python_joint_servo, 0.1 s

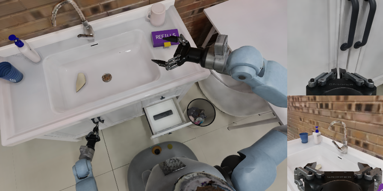R joints 53 17 -51 117 111 -42 6, 515 -96 806, 66 66 -34, 71 -71 0, 103. L joints 84 -57 -40 -97 -21 13 28, 435 326 217, 77 -35 -53, -40 -92 1, 7. Camera 201 73 1339, 28 -10 -95, -34 -94 0
right.servo_j([0.930, 0.304, -0.892, 2.046, 1.938, -0.729, 0.104])
right.gripper.move(0.103)
left.servo_j([1.466, -0.997, -0.705, -1.701, -0.362, 0.232, 0.488])
left.gripper.move(0.007)

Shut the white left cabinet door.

right.gripper.move(0.104)
left.servo_j([1.611, -0.970, -0.840, -1.848, -0.415, 0.275, 0.510])
left.gripper.move(0.049)
